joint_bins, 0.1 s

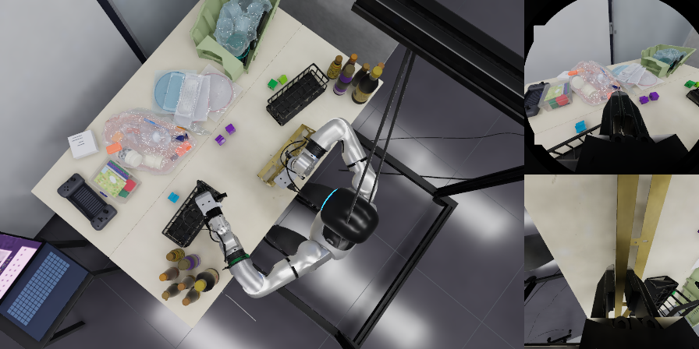R joints -98 -45 88 -26 98 75 -23, 241 -80 59, 30 -2 -95, 95 -4 30, 10. L joints -77 83 -79 0 -93 -2 -2, 420 174 209, 90 -39 -20, -40 -92 0, 0. Camera 157 174 1410, 10 -12 -99, -78 -62 0

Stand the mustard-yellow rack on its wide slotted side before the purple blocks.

127 135 128 137 125 128 129 0 128 128 128 128 128 128 128 0
